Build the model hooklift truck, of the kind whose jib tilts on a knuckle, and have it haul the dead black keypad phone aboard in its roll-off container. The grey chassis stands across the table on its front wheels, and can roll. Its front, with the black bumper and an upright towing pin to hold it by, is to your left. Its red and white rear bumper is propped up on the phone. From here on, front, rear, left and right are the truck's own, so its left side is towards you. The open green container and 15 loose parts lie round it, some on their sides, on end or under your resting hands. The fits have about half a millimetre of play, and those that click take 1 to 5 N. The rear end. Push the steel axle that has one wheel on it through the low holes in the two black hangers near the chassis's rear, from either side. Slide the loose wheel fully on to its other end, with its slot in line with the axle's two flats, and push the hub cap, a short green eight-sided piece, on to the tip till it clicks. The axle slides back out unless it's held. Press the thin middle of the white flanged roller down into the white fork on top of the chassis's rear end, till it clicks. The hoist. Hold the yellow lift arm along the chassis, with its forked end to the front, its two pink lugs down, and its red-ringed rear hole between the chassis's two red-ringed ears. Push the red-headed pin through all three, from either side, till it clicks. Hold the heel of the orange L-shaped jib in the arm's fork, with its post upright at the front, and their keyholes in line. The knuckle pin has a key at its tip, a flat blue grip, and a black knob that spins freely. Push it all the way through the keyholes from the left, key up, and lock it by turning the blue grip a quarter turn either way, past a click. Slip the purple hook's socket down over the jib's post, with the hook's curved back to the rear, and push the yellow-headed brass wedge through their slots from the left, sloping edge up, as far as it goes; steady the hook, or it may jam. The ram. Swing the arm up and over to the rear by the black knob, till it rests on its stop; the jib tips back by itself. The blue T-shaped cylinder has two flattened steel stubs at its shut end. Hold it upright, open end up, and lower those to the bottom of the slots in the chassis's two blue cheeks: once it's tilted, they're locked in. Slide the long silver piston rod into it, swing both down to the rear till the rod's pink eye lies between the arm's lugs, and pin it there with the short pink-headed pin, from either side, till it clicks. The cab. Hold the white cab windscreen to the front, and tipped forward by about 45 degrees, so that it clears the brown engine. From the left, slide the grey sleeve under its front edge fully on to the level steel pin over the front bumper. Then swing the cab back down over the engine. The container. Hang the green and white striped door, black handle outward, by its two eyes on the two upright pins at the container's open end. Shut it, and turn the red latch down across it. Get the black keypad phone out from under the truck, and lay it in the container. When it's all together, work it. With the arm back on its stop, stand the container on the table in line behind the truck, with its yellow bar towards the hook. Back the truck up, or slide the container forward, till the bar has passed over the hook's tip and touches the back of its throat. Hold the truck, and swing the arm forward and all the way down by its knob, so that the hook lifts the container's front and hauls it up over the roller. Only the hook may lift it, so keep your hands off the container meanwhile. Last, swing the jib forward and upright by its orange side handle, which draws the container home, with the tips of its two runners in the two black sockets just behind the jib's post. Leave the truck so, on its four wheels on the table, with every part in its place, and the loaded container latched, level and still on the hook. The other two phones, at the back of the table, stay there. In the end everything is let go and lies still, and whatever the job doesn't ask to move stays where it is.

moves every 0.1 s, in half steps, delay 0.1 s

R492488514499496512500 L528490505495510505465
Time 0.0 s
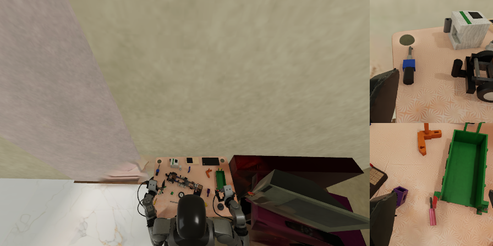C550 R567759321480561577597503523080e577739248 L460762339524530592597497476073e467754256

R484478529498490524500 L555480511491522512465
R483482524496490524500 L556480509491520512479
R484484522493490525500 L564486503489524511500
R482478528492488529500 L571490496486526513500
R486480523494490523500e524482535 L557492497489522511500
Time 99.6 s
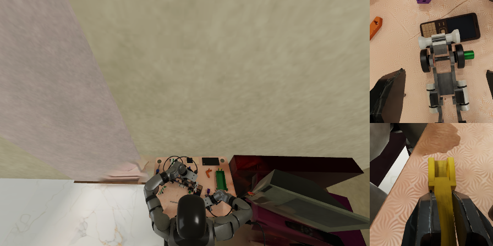C550 R530783296428561467458500591014e586723284 L514750331548587488453514413069e456709307

R498470501499502502487 L454476494511468489500
R497440505501504502487 L451478497513466489500
R492444506 L472484497508480492500
R477446525504516509490 L474484495508480492500
R470446544505528514490 L467484499509476490500
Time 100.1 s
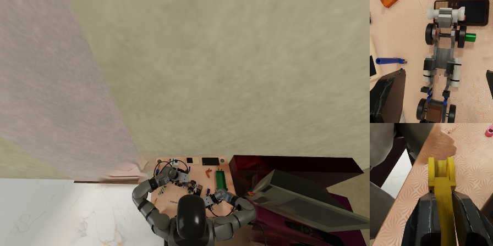C550 R530776297427561469461500592014e588718283 L504746331554584507475524406069e444706299

R476454541504524509490 L469488498506480491500
R473456547505528512490 L482490497502490492481
R468452556507534514490 L484492498500492492481
R466446565507540519490 L494502498491506495489
R463448567507540521490 L512510495482522497500
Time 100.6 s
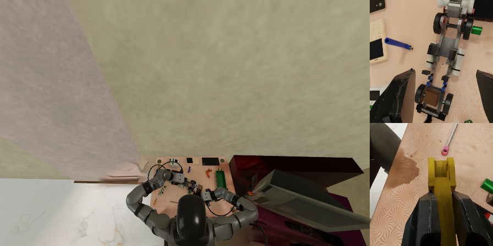C550 R523766309416554492487493599014e589716282 L499744330558581510483525405050e441706295

R465454569507540521490 L520516495478532498500
R467458568507540521490 L508522500477530500500
R475470547506526516490 L504516501485520502500
R479476540505524514490 L497510503493508502500
R479480540505522514490 L493504502
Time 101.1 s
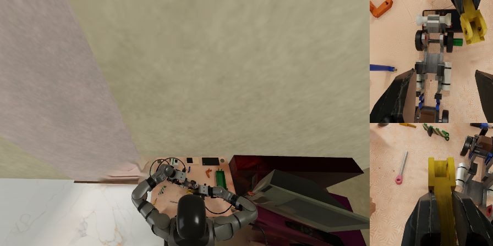C550 R518761319411544515511489599014e588718283 L502746330559580491468514406050e444709299

R479480540504522516490e492524498 L498504499
R486482529503516511490e495520497 L498504499
R492486531504516507490
R492486529506512508490
R487488524506512510490
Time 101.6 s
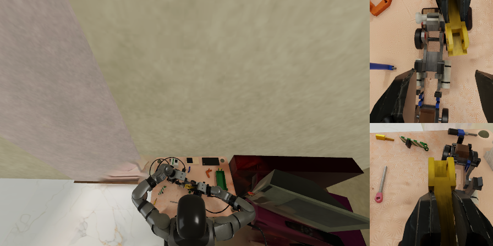C550 R515759324411538524522489597014e587721283 L502747330559580491467513406050e444709299

R491490525504512507490
R492488523504510507490
R492490523504510507490
R492490521504510507490
R494488515503506505490
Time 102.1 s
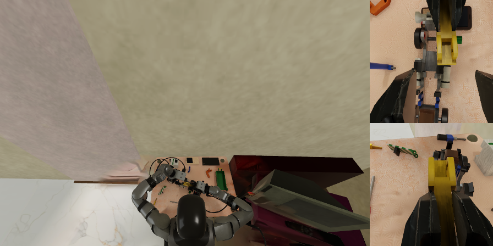C550 R513760327412534532530489595014e586723283 L502747330559580491467513406050e444709299

R497488510503504505490
R498488508
R498488508
R496488507
R496488507
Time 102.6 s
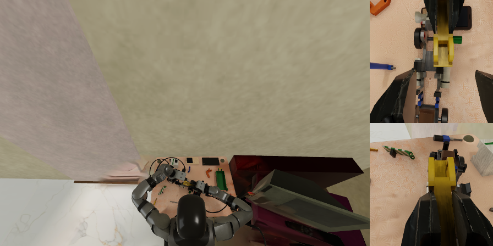C550 R513759328412533533531489594014e585724283 L502747330559580491467513406050e444709299

R498490506
R499492504
R499496502
hold
hold
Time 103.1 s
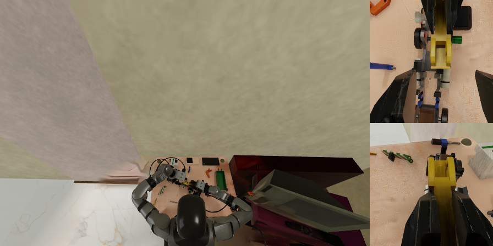C550 R513758329411532534532489594014e585724283 L502747330559580491467513406047e445709300

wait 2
L511514499501500502490
L519528499501500504490
L520532501502498507495
L516528500502498507500
L512520501
L510516501
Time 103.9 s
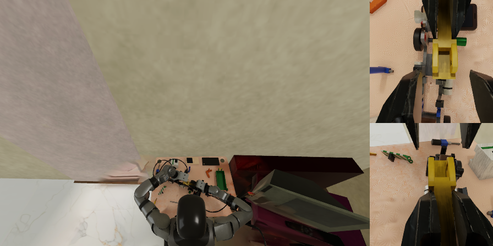C550 R513758329411532534532489594014e585724283 L506753330556583492468513406040e447711302

L508514500
L508514500
L508514500
L508514500
L504512501
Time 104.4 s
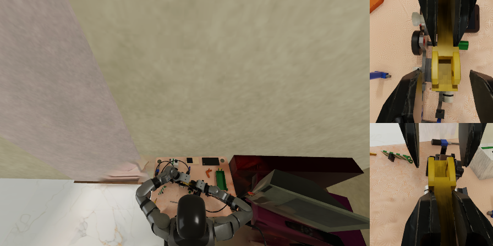C550 R513758329411532534532489594014e585724283 L508756330556583492467513406040e448712302

L501506502
hold
hold
hold
hold
L499500502500500500460
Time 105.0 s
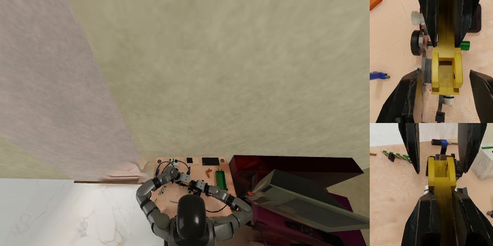C550 R513758329411532534532489594014e585724283 L508756330556583492468513406033e449713303

L500500500500500500460
L500500500500500500475
L500500500500500500477
L500500500500500500477
L500500500500500500477
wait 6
R500500500500500500514
R500500500500500500513
R500500500500498500510
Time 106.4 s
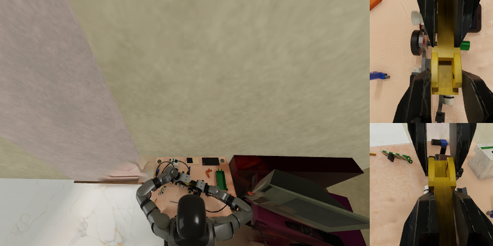C550 R513758329411532533531489594025e585724283 L508757330555583492468513406024e449713303

hold
hold
hold
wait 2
R514488493
R526476486
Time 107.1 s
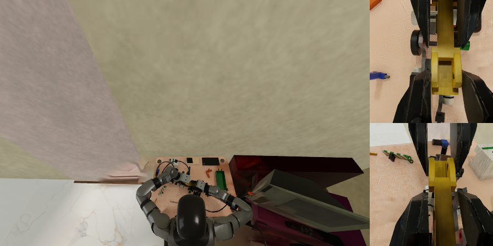C550 R514758329411533533531488594025e586722282 L508757330555583492468513406024e449713303

R543472478504496499520 L491502512493504502490
R553474473509490496520 L481506524484510504490
R558490476517482490511 L474512534482510504490
R555504480525476486500 L470518535482510504490
R559518483526474480500 L472528536491506504490
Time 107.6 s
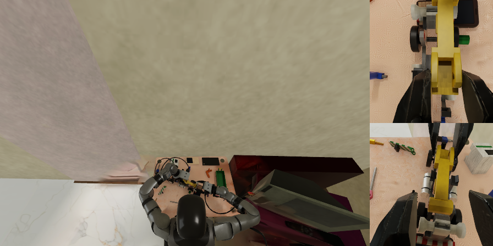C550 R525754325411534528522478595044e591716278 L505758334554582480462502408024e453714305

R565522482528474474500 L474538536
R567522483526474472500 L482528522
R567524483525474469500 L487514509
R567526483521476466500 L494504500
R569526483520478464500
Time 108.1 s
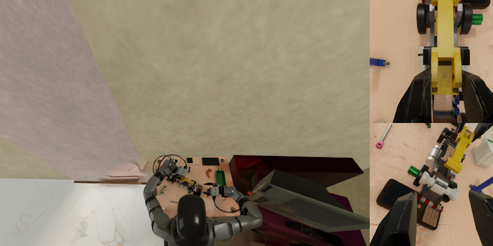C550 R540759321415550518493456589044e592713275 L502763339553582479461502408024e457717307

R569526483516482463500
R567526483516482463500
R567526483513484460500
R567524483513486458500
R566524485511488458500
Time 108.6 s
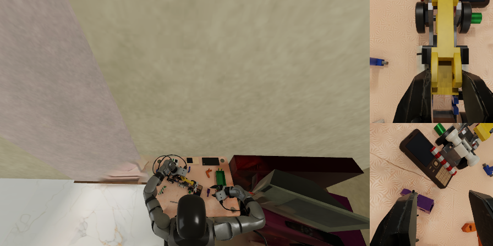C550 R553763318429569515469451582044e593708274 L502763339552583479461501408024e457717307

R562524486510488457500e505478483
R564524486508490456500 Le501488502
R565522489508492455500 Le501488502
R565520491509494453500 L502498499
R563522488507496452500 L504498501
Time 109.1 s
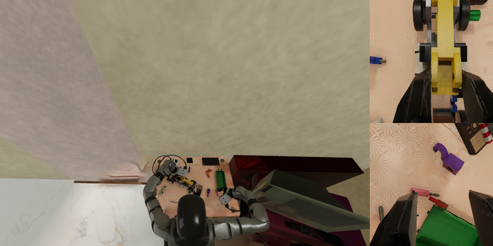C550 R565768315453587515447459574044e594703271 L501764338551583478461500408024e457716307

R563522488505498452500 L503496503
R563520488502498453500 L501496502
R564520486500500452500
R564520486500502452500
R547516488499502467500
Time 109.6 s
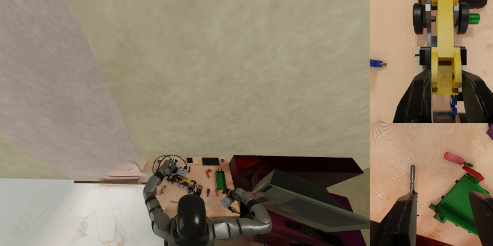C550 R577771313486598517433478571044e594698269 L502763338552583478460501408024e457716307

R542514489500504471500
R545514487498504470500
R543512487498504470500
R534508490497504479500
R528508489498502483500
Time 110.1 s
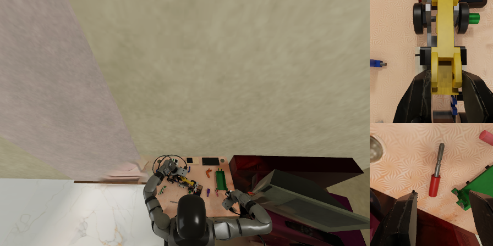C550 R582773312502599517431489571044e594698269 L502763338552583478460501408024e457715308

R526510488498502483500
R528510487497504481500
R528510489497504481500
R528510489497504481500
R526510488498502483500 Le501490502
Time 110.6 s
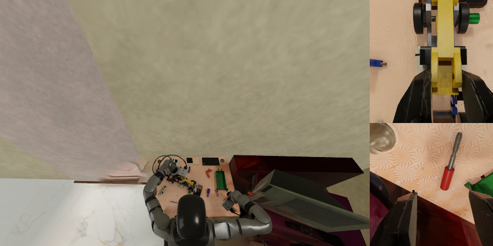C550 R586774311514598517430498572044e594699269 L502763338552583478460501408024e457715308

R520508489497502489500 Le501490502
R513506489498502493500
R511504490 L501504496
R510504492
R510504492
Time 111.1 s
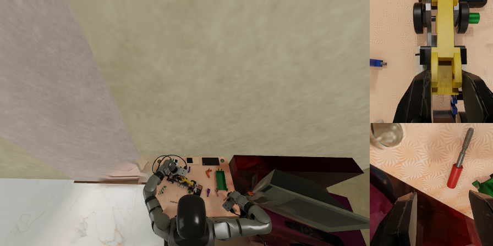C550 R587774311517597517430499572044e594699269 L502763338552583478460501408024e457714308

R510504492
R510504494
R507502496
R505500497
hold
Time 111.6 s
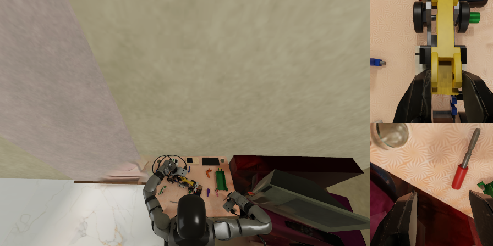C550 R588775310518597516431501572044e594701269 L502763338552583478461501408024e457714308

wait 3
R495504509505502491500
R489508518507504481500
R487506517507504483500
R487500517509506488500
R488498513511508490500
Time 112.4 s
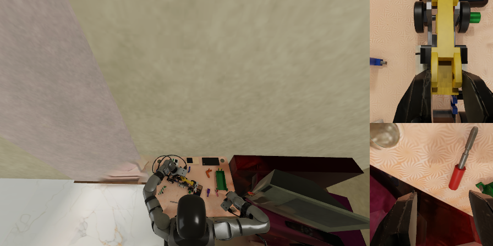C550 R588776312528594518434506575044e594705270 L502763339552583479461501408024e457714308

R479498515510508492500
R485498510508506494500
R485496510510510494500
R483494510511512497500
R479492509511514497500
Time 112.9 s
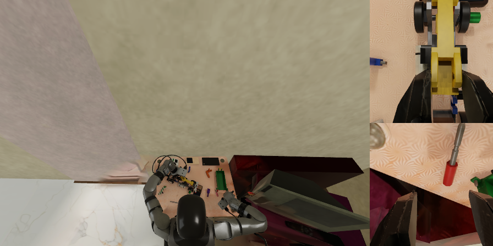C550 R585776313535591521441504580044e594709271 L502763339552583479461501408024e457714308

R486492507509510498500
R488496505506504500500
R492496506
R491500504
R489500501
